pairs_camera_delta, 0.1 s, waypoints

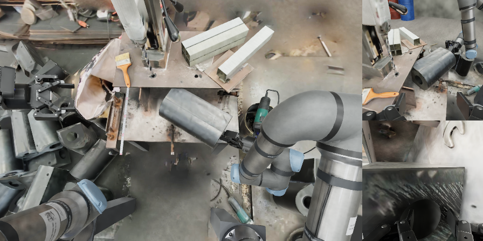R 181 68 844, -79 -26 55, 40 47 79, 56. L -344 -74 596, 87 -4 50, 22 93 -30, 82. Camera 893, -5 -31 -95

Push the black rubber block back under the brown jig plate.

R: position x=-12 y=-10 z=-7 rotation rx=+1.2 ry=-0.8 rz=-0.7 grip=+1 | L: position x=-1 y=-1 z=-1 rotation rx=-0.5 ry=-0.2 rz=+0.1 grip=-1
